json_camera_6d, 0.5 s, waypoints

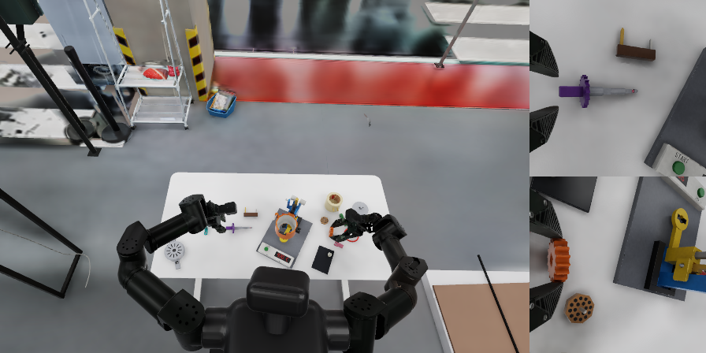R 333 279 1478, -65 32 69, 19 -81 55, 51. L -195 235 1425, 24 42 88, 12 88 -45, 36. Camera 1399, 2 -56 -83
{"right": {"position": [0.333, 0.279, 1.478], "rotation": [-0.734, -0.494, -0.466, 0.194, -0.811, 0.553], "gripper": 0.051}, "left": {"position": [-0.195, 0.235, 1.425], "rotation": [0.962, -0.215, -0.166, 0.119, 0.883, -0.454], "gripper": 0.036}}

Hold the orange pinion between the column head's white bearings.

{"right": {"position": [0.333, 0.281, 1.479], "rotation": [-0.736, -0.494, -0.463, 0.194, -0.809, 0.555], "gripper": 0.070}, "left": {"position": [-0.195, 0.234, 1.425], "rotation": [0.962, -0.216, -0.165, 0.121, 0.884, -0.452], "gripper": 0.037}}
